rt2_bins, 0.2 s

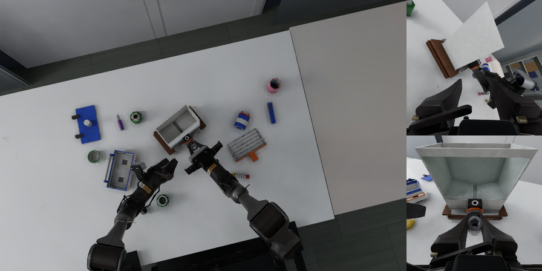R 414 -60 70, 77 40 -50, 46 -89 -1, 26. L 375 35 103, 60 -72 -34, -22 -55 80, 60. Camera 237 -64 1499, 15 -3 -99, -22 -98 0

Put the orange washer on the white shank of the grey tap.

0 128 128 128 128 128 128 156 128 128 128 128 128 128 101
